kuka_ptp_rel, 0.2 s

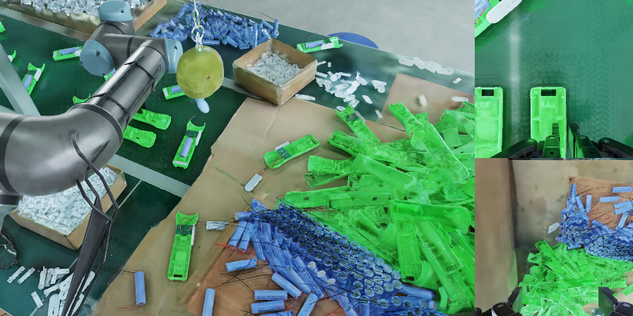R joints 46 -128 110 -94 -71 -42, 369 -288 417, 48 -2 -88, -2 100 -3, 87. L joints 108 -30 42 -102 -90 108, 767 623 15, 0 0 -100, 100 0 0, 15. Camera 160 -10 773, 57 28 -77, 45 -89 0

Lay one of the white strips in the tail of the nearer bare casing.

R: GRIP(87.3)
L: PTP_REL {A1 0.00, A2 -0.03, A3 0.00, A4 0.05, A5 0.00, A6 0.00}
L: GRIP(14.5)
